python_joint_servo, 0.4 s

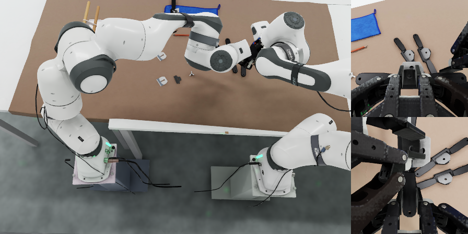R joints 39 -35 -18 -158 -6 139 -40, 370 -244 150, 17 20 -96, 92 -38 9, 24. L joints -45 15 -24 -110 64 144 -85, 400 -178 170, 64 -25 -73, -38 -92 -1, 23. Camera -299 25 1114, 37 2 -93, 7 -100 1
right.servo_j([0.685, -0.611, -0.314, -2.750, -0.107, 2.424, -0.697])
right.gripper.move(0.024)
left.servo_j([-0.790, 0.263, -0.420, -1.928, 1.116, 2.513, -1.489])
left.gripper.move(0.023)

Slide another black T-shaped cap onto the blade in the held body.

right.servo_j([0.685, -0.612, -0.315, -2.750, -0.107, 2.424, -0.697])
right.gripper.move(0.000)
left.servo_j([-0.790, 0.275, -0.420, -1.912, 1.117, 2.514, -1.487])
left.gripper.move(0.000)
